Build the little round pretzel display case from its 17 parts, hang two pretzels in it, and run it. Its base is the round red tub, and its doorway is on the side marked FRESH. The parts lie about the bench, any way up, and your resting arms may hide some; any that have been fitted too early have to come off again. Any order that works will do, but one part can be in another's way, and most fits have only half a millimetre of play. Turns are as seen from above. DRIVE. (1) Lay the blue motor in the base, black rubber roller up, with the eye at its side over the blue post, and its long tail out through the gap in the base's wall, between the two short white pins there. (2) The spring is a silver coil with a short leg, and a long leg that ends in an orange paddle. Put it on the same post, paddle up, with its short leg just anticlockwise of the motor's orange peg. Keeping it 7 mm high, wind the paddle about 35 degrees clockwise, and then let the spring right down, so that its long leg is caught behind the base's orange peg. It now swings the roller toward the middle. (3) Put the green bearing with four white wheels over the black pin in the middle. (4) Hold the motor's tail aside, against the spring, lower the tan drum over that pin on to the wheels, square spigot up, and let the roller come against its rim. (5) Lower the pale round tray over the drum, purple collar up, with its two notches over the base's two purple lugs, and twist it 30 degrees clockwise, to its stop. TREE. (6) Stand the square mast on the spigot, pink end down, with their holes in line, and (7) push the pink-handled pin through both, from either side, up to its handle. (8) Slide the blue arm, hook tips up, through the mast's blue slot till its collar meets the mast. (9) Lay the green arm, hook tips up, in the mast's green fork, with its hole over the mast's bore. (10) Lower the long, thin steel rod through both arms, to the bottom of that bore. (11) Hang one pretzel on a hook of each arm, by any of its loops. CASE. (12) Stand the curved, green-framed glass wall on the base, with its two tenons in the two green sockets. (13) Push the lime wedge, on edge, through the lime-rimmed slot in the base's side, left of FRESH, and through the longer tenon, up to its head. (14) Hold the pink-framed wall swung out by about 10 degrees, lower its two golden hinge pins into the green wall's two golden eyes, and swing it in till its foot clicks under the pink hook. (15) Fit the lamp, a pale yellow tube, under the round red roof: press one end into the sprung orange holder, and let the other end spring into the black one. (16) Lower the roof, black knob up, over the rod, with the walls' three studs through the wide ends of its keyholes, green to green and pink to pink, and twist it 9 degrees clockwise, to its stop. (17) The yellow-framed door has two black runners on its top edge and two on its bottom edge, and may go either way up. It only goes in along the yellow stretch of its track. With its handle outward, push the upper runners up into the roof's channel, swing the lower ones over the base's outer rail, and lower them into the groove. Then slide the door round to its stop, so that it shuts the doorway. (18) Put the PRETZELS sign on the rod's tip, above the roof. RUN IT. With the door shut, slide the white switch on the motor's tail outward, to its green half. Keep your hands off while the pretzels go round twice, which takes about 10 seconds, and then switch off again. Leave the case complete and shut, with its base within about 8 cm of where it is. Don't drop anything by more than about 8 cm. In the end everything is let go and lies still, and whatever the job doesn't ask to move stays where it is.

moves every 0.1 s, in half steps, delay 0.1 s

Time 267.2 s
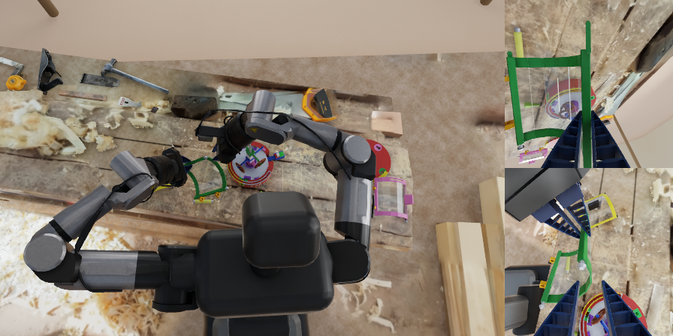C573 R472759335447584490497510599028e568713319 L452770332530587538468471590010e391694253

hold
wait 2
R488520499e490508501
R466558494e476528500
R463570489e472536500
R483544491e484522499
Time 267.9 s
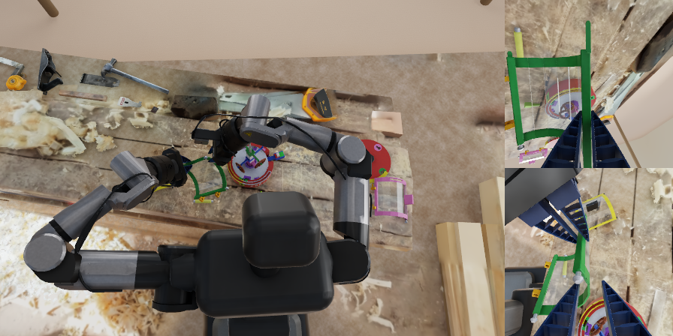C573 R468764335446584491497508600028e565714319 L452770332530587538468471590010e391694253

R496512498
hold
hold
hold
R500500500500502500472
R500500500500502500472
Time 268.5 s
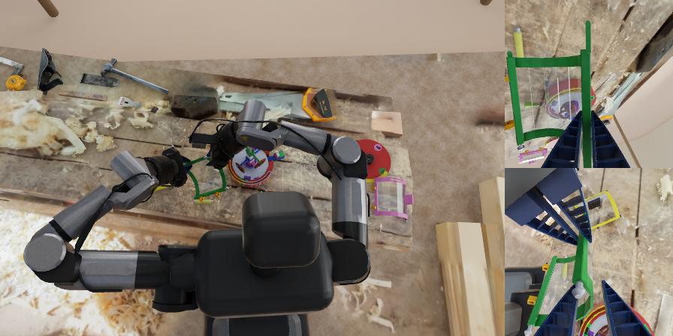C573 R466769334447584490497509600022e563717319 L452770332530587538468471590010e391694253

R500500500500500500485
hold
hold
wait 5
L500500500500500502523
L500500500500500502523
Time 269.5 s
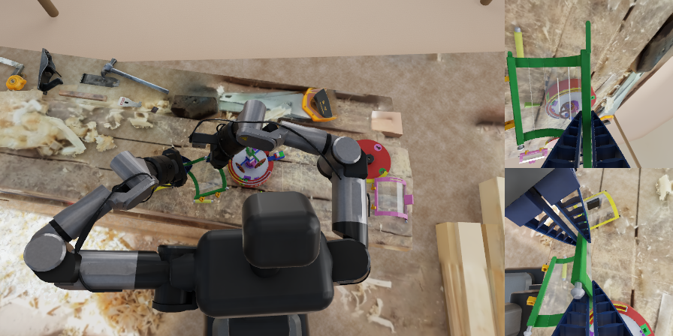C573 R466769334447584491497509600003e563717319 L452770332530587538469471590010e391694253

L502500500502500500518
hold
L498502498
hold
hold
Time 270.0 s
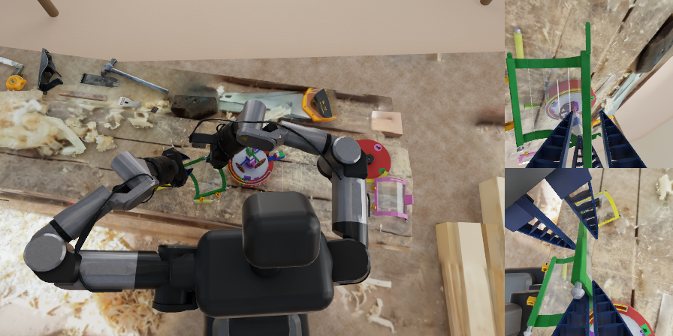C573 R466769334447584491497509600003e563717319 L452770332530587539469471590032e391693253

hold
hold
L496490496
L493480489
L487486489
L487484489
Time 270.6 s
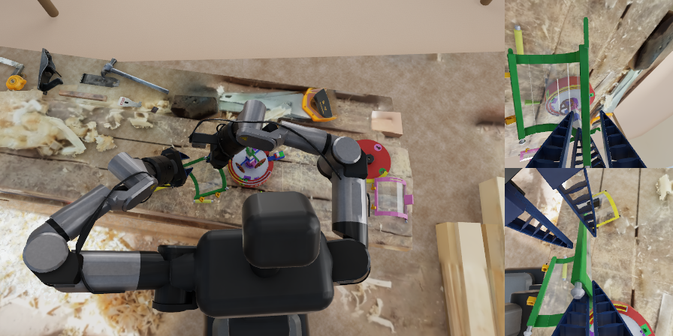C573 R466769334447584491497509600003e563717319 L451767332530587539469470590032e395683251

L491478489
L489474489
L491474489
L492482493
L496492498
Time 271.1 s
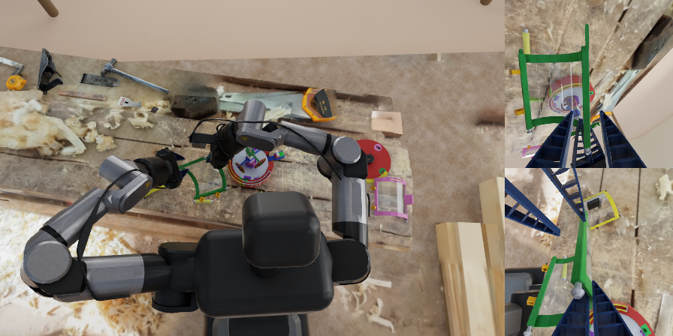C573 R466769334447584491497509600003e563717319 L449762329530587539468470590032e400675247

hold
hold
hold
L490502497496494500500e498502498
L466508496490478497500e499502492
L438514494484460495500e499500484
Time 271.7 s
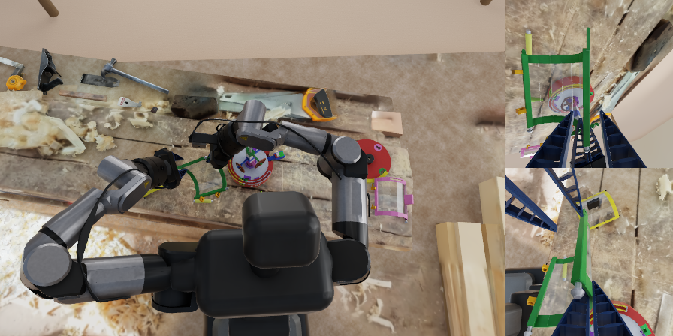C573 R466769334447584491497509600003e563717319 L448761328529588539467471590032e400674246

L415516486480444493500e500500476
L403516479479436490500e500502470
L404518475479434490500e500504470
L414516472481438491500e498506474
L432514473486450493500e500506476
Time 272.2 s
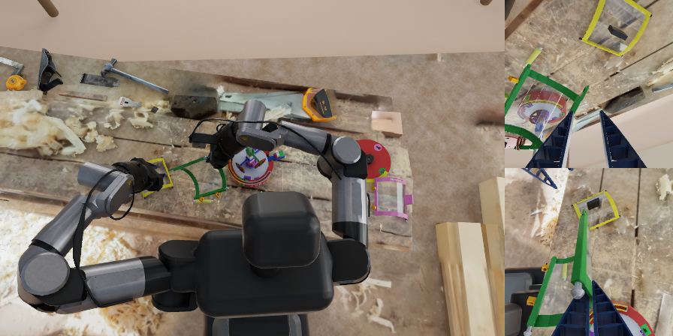C573 R466769334447584491497509600003e563717319 L426766323517593533422492562032e400675240

L457508483492468495500e499504484
L482504493496488498500e500502494
L494500498
hold
hold
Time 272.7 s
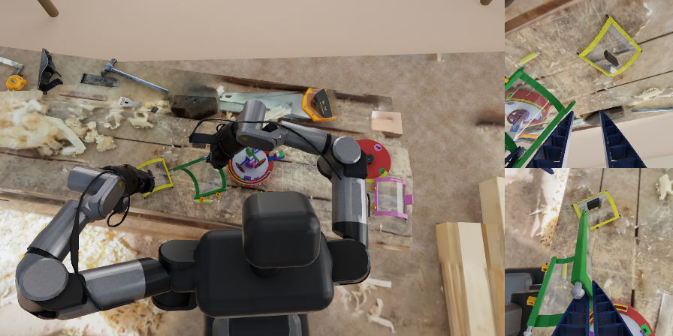C573 R466769334447584491497509600003e564717319 L418767321514594532411497546032e400676237

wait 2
R502486498510486503498
R502470496518474505498
R500460494522472508498
R498458494522470508498
R500460496522470508498
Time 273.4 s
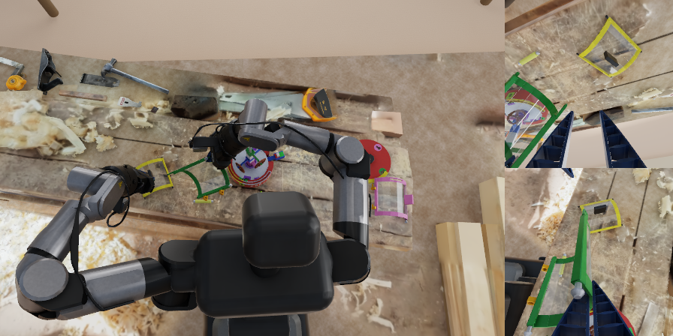C573 R466764333446583491480497598003e565715319 L418767321513594531411497546032e400676237

R502460498522472508498
R502462496522472508498
R502462496522470508498
R502462498524470508498e514474499
R504462500524472508498e514472499
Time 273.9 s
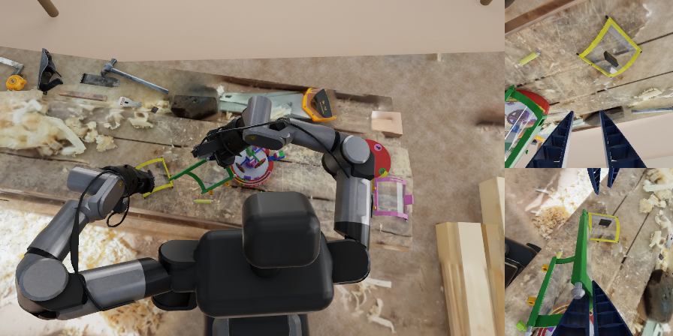C573 R467755332442581492455477586003e567712319 L418767320513594531411497546032e400676237

R506464500524472506498
R504466500524472506498
R504466500524474506498
R506466500524474506498
R506468502524472506498
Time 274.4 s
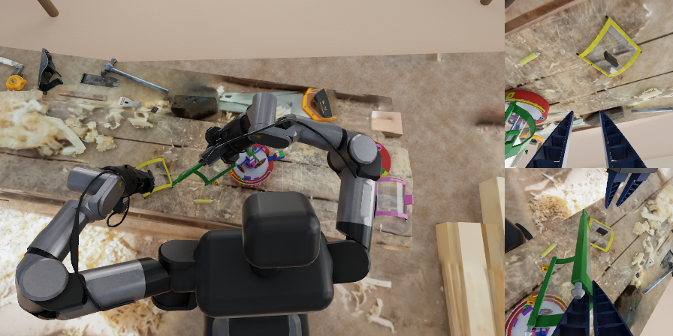C573 R468747332440580494437458565003e570708319 L418767320513594531411497546032e400676237

R506468502524472506498
R508470505526474504498e514476495
R508472505526474504498e516474495
R510476507526474502498
R510478505526474502498
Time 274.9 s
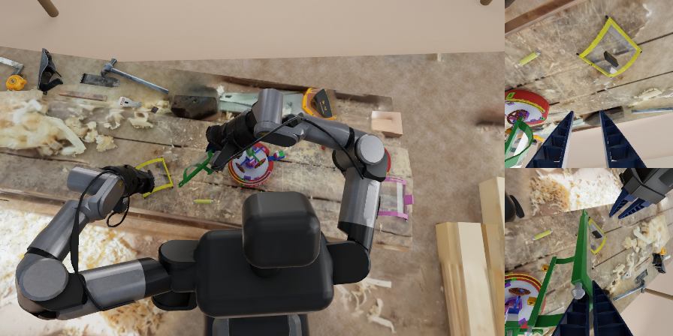C573 R470741333438579496426444536003e573704318 L418767320513594531411497546032e400676237

R510476505526474504498
R510476507528474502498
R511482511528476500498
R511484509528476500498
R513486509526476500498e517480493
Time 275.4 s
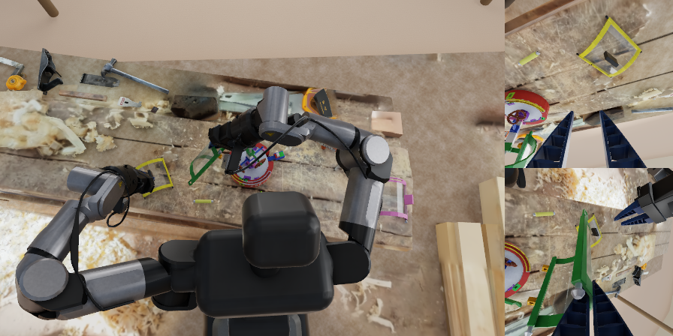C573 R472736335438579500421438503003e576703317 L418767320513594531411497546032e400676237

R513490509526476498498e517478493
R515496513528476496498
R513498511529476494498
R515506511529478492498
R515508509529478490498
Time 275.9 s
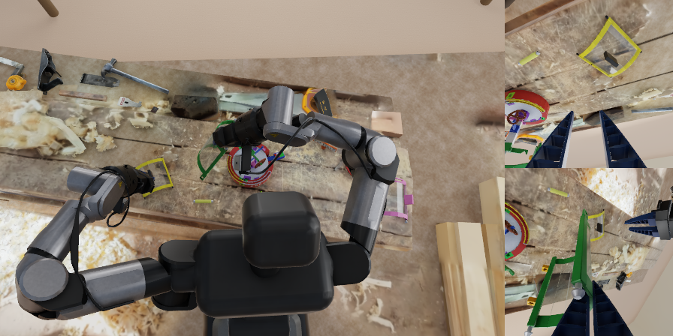C573 R476735337440580506423444470003e578700316 L418767320513594531411497546032e400676237

R518518507527478488498e508480495
R518522507527480486498e507478492
R518534505528482480498
R516542503526482478498
R514556495522484474498
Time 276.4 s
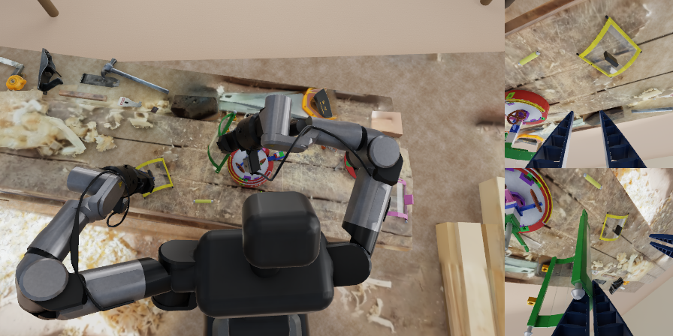C573 R480741339449585516424465445003e579697315 L418767320513594531411497546032e400676237

R515564491520488471498
R509568485514490471498e462476499
R505566484510494473498e456474499
R505554486508496476498
R507542488505496482498
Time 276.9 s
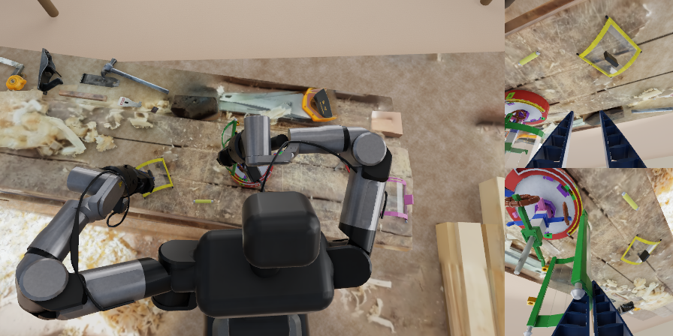C573 R483758337469592524424491436003e571693316 L418767320513594531411497546032e400676237

R509534493503498488498
R510528495503500492498e488486497
R508522495503500492498e490484495
R506510498502500494498
R506508500
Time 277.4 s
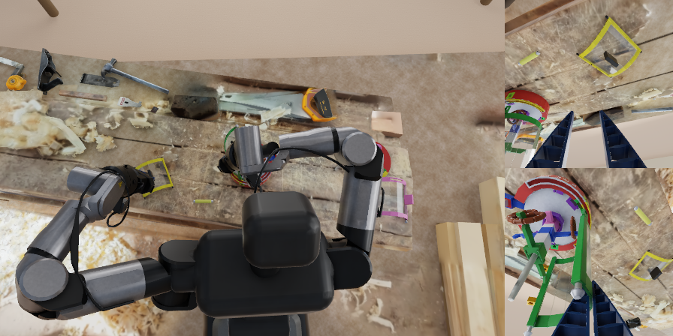C573 R485765335477594525424499435003e567692316 L418767320513594531411497546032e400676237

R510508503
R512508501
R510508501
R510508501
R510508501
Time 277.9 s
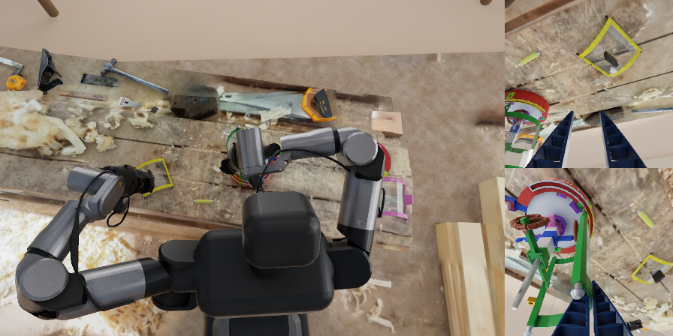C573 R486767335478594526424500435003e568693316 L418767320513594531411497546032e400676237

R506504502
Re502490496
Re500490496
hold
hold
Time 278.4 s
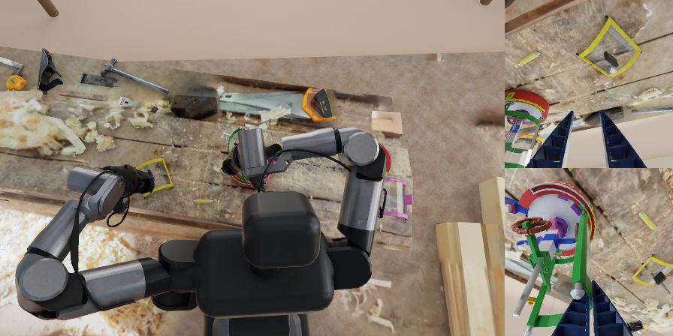C573 R488768335478594525424500435003e569692315 L418767320513594531411497546032e400676237

hold
R500502502
R500506502
R500510502
R500512500
R498508500
R498504498
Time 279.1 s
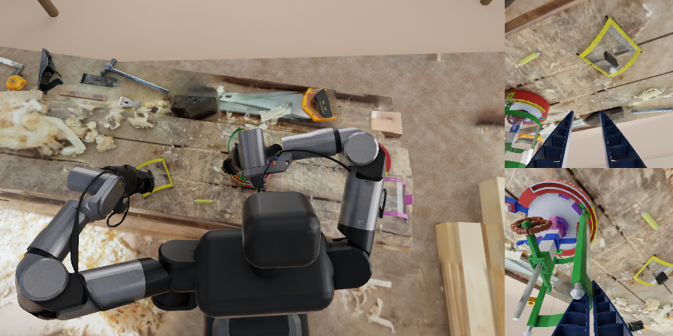C573 R488769335478594526424500435003e569692316 L418767320513594531411497546032e400676237

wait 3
R498504500
R498504500
R498506500
R498508500
R500510500
